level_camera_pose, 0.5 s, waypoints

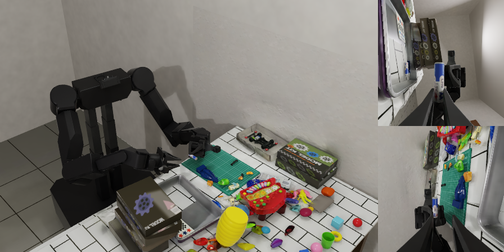R -48 1081 1310, 90 33 29, -22 91 -35, 25. L 9 1107 1394, -38 -16 -91, -2 -98 17, 12. Base. Camera 1225, 0 56 83, 100 0 0
R488770578590533529478591465025 L502777598462484409498402517012 B500500500

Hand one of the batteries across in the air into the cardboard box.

R480772573565576501434557451026 L538779615474534410460411478005
